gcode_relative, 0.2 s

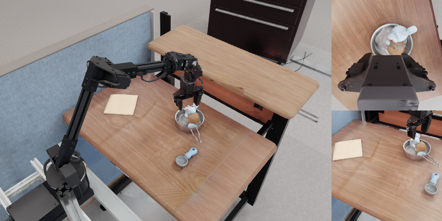R 413 -55 98, 0 -1 -100, 91 -42 0, 51. Camera -138 -473 729, 53 49 -69, 68 -73 0

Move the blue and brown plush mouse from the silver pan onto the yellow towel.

G91 G1 X6.9 Y-1.8 Z-6.4 A0.1 B0.1 C4.3 S50.3
